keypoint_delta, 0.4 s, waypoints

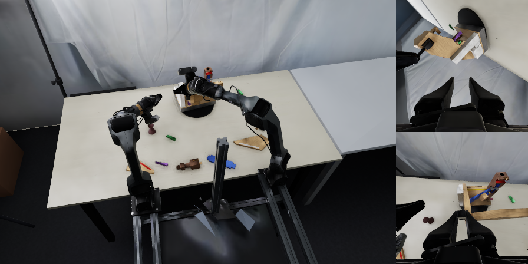R -45 881 970, -22 70 68, 95 -1 32, 16. L -196 942 974, 55 21 81, -68 68 28, 30. Camera 1146, 0 78 63, 100 0 0

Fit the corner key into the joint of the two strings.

R502513499513499505483500495 L496499501497501504501493502
